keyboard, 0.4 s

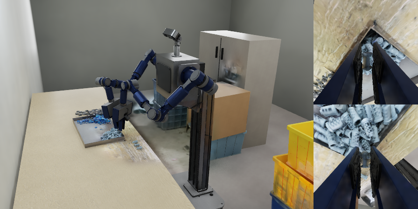R -262 770 1694, 17 99 -3, 50 -6 87, 16. L -231 777 1677, -11 99 12, -49 5 -87, 17. Base. Head 0 54. Camera 857, 0 34 94, 100 0 0

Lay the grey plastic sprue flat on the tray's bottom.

R> x7 L> z17
